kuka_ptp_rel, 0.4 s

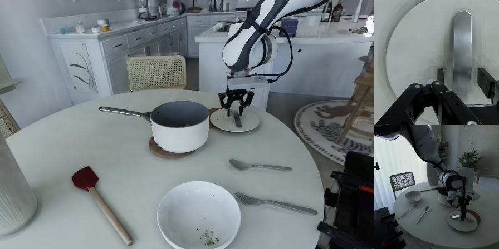R joints -20 38 -3 -106 1 145 23, 591 -255 41, 0 -2 -100, 74 67 -1, 44. Camera 276 492 450, 52 -69 -50, -81 -59 -3

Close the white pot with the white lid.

PTP_REL {A1 0.05, A2 -0.09, A3 -0.04, A4 -0.18, A5 -0.06, A6 0.13, A7 0.01}
GRIP(35.7)
